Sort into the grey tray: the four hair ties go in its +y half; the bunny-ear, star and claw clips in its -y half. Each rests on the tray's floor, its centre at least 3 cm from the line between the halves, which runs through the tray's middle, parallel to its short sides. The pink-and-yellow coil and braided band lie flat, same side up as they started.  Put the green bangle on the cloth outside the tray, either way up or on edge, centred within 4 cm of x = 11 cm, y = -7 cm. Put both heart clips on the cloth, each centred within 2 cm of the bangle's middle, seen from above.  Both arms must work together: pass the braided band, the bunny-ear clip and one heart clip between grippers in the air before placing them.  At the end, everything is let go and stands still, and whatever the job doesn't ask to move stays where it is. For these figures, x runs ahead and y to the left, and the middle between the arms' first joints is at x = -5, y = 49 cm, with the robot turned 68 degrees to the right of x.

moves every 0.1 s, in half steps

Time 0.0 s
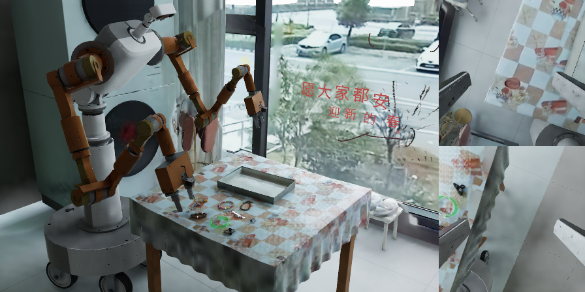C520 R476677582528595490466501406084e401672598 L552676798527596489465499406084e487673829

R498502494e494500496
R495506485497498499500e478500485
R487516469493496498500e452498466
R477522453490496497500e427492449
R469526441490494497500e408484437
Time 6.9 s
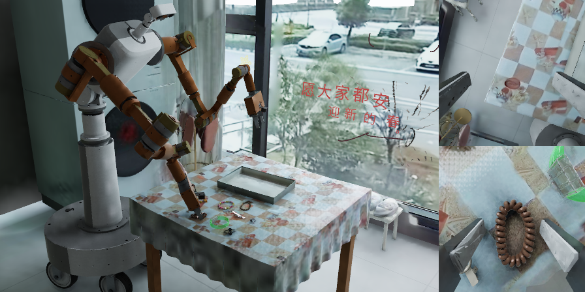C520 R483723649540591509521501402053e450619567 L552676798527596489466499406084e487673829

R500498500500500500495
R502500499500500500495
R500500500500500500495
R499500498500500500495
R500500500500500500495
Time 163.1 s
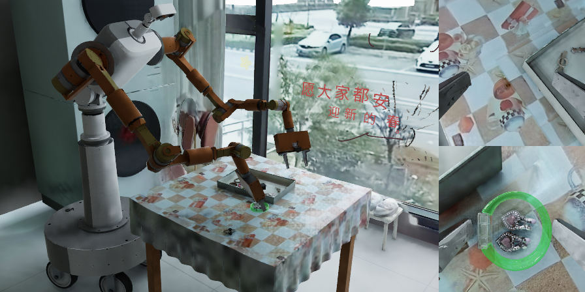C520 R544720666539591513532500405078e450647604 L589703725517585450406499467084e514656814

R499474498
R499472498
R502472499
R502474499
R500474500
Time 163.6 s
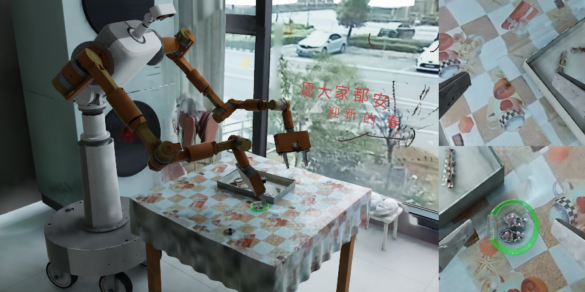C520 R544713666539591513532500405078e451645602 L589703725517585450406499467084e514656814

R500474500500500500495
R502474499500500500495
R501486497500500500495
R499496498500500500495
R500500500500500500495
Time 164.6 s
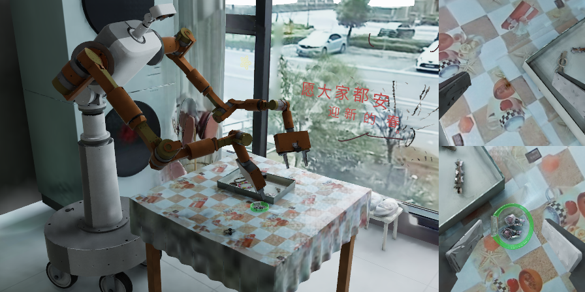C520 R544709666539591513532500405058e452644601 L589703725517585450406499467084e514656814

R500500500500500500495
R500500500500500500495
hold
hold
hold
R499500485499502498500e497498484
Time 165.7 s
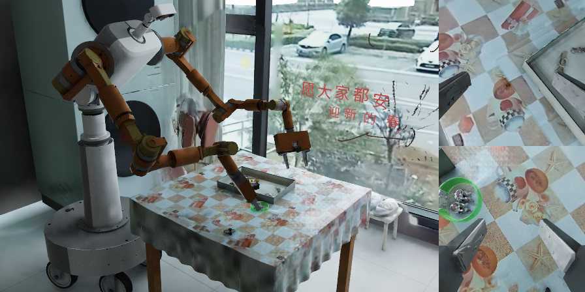C520 R538709641550586510526496404051e443636573 L589703725517585450406499467084e514656814

R397504375504504494500e417424362
R389504395506504500500e421424386
R404502421505504502500e435436417
R439500454e460460453
R477500483e486484484
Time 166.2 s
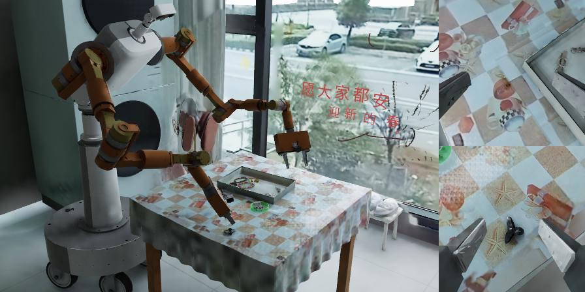C520 R513710617551585512523500403051e425619547 L589703725517585450406499467084e514656814

R497500497
hold
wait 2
R501510497503502501500
R502518495503504501500
R503520497500504500500
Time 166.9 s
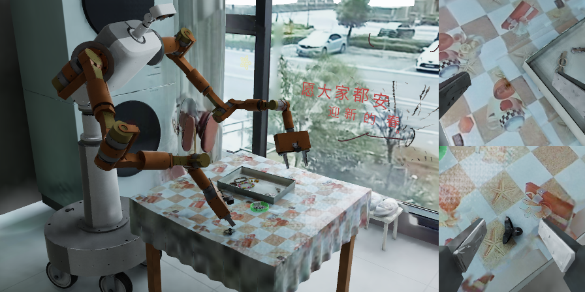C520 R514711616552585512521501402051e424620547 L589703725517585450406499467084e514656814

R503522497500504500500
R501522497
R501520497500504500500
R502520499
R502522499500504500500
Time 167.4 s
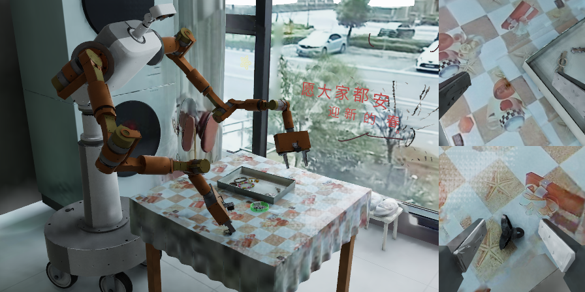C520 R514718615552585510518501402051e424623549 L589703725517585450406499467084e514656814

R502520499
R500518500
R500514500
R498512501
R500510500
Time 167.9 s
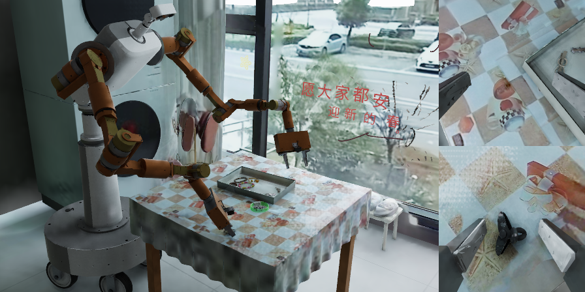C520 R514722615552585510517501401051e424626550 L589703725517585450406499467084e514656814

R500508500
R500506500
R500504500
R500502500500500500495
R500502500500500500495
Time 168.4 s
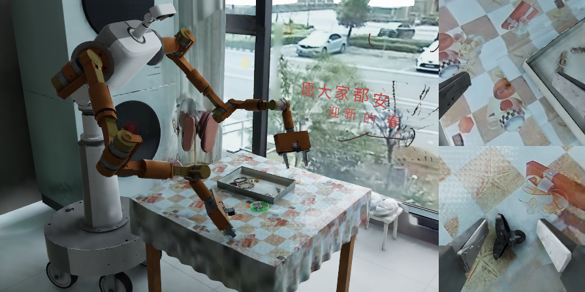C520 R515722615553585509517500401047e424626551 L589703725517585450406499467084e514656814

R500500500500500500495
R498500501500500500495
R498502501500500500495
R501500502500500500495
R499500503503500501495
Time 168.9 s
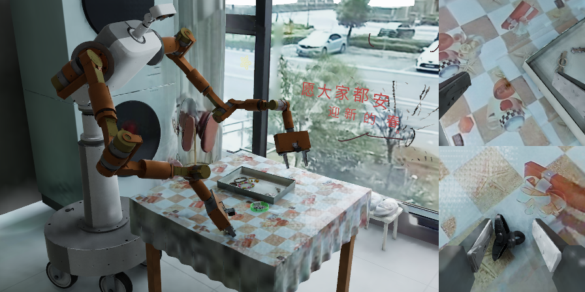C520 R515722615553584509517500401037e424626551 L589703725517585450406499467084e514656814

R498500501503500501495
R500500500500500500495
R500502500500500500495
R500500500500500500495
R498500501500500500495
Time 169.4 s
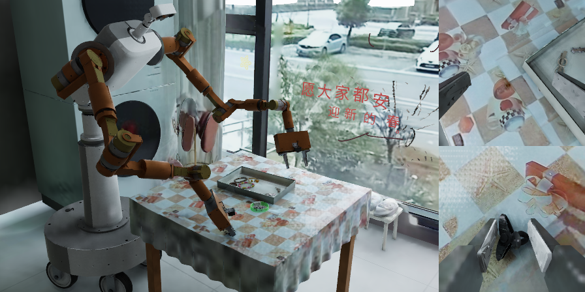C520 R515722615553584510517501402029e424626551 L589703725517585450406499467084e514656814

R499502503500500500495
R500500500500500500495
R498500501500500500495
R498492501500500500508
R500484500
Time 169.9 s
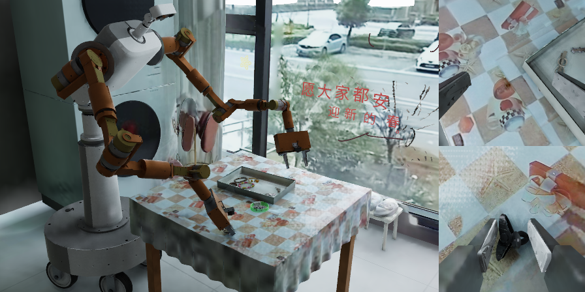C520 R514722616552585510518501402028e424626551 L589703725517585450406499467084e514656814

R500478500
R500476500
R500478500
R502478499
R502476499
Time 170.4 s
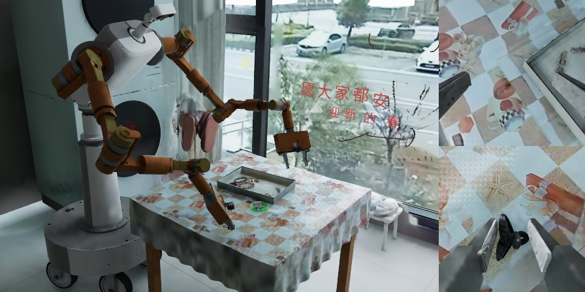C520 R514716616552585510518501402029e424623549 L589703725517585450406499467084e514656814

R500476500
R499476498
R499476498
R502476499
R502478499
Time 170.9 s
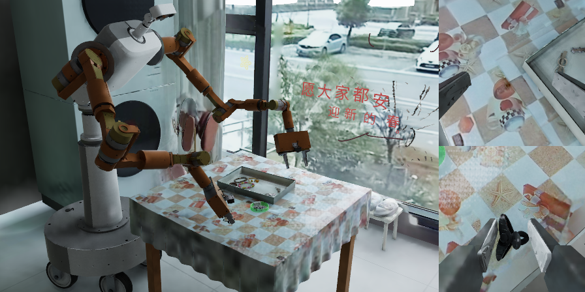C520 R514710616552585510518501402029e425620547 L589703725517585450406499467084e514656814

R500488500
hold
hold
hold
R510502505e506506506
R537504525499500498500e523520524
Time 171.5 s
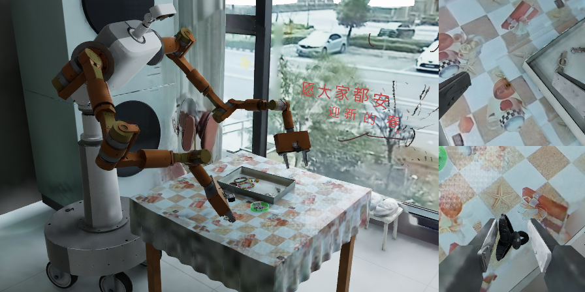C520 R516709617552585510517501401029e427621550 L589703725517585450406499467084e514656814

R567506553500498494500e545538550
R594506579499496492500e560552574
R609506604499496492500e574560601
R612504632502496493500e580560624
R607502653501494496500e581556645
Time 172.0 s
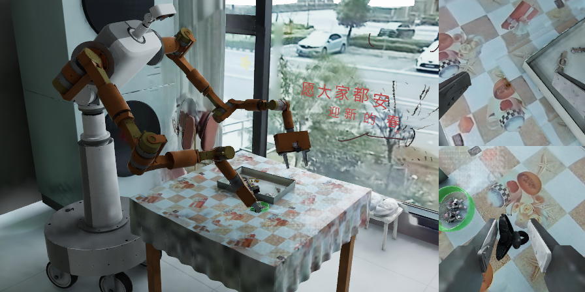C520 R543711642557581511520499402029e443634574 L589703725517585450406499467084e514656814

R592498671499494498500e576544662
R572496680501494502500e568532669
R551494686501490504500e556518669
R526492682502490506500e540506662
R506490668500490506500e529496647
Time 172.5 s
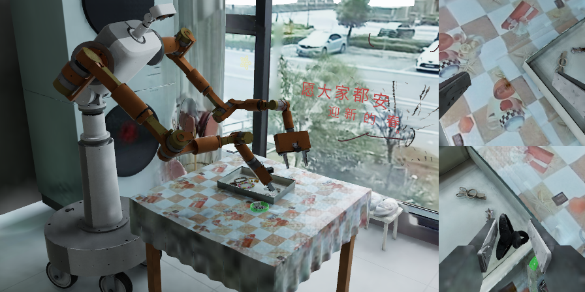C520 R557710689554583515527499404028e459641616 L589703725517585450406499467084e514656814

R495492642500490506500e518490623
R489492608500492506500e509488592
R490494563499496504500e505492556
R495498523e503496520
hold
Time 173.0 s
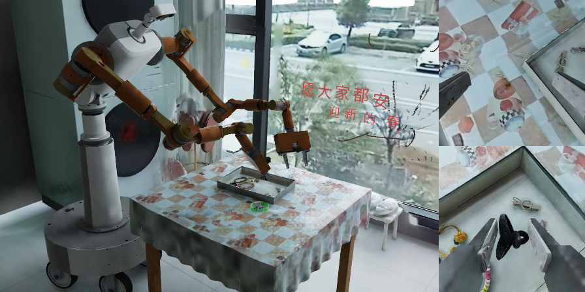C520 R556709708550585517532500405028e461639635 L589703725517585450406499467084e514656814

hold
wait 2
R502512499
R503522501
R501526502
R499526503
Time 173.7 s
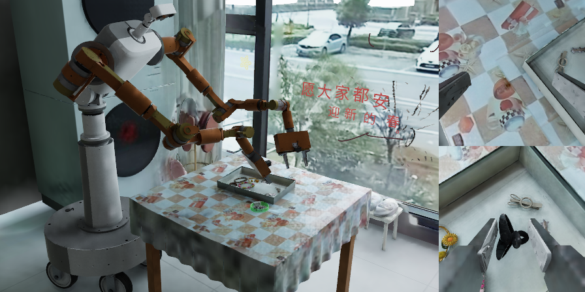C520 R556712708550585517532500405028e461639636 L589703725517585450406499467084e514656814

R499526503
R501526502
R500522500
R498518501
R500514500
